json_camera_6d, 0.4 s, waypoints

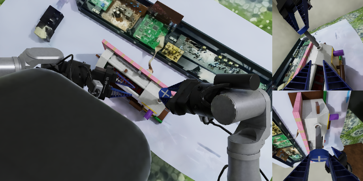R 97 12 754, -43 -4 90, -61 75 -26, 40. L -18 1 811, 94 31 12, -33 89 32, 28. Camera 989, 0 -18 -98
{"right": {"position": [0.097, 0.012, 0.754], "rotation": [0.666, 0.660, 0.347, -0.607, 0.750, -0.262], "gripper": 0.040}, "left": {"position": [-0.018, 0.001, 0.811], "rotation": [0.008, 0.340, -0.940, -0.332, 0.888, 0.318], "gripper": 0.028}}

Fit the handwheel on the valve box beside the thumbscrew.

{"right": {"position": [0.101, 0.007, 0.762], "rotation": [0.639, 0.693, 0.334, -0.587, 0.720, -0.370], "gripper": 0.000}, "left": {"position": [-0.018, 0.001, 0.811], "rotation": [0.007, 0.340, -0.941, -0.331, 0.888, 0.318], "gripper": 0.028}}
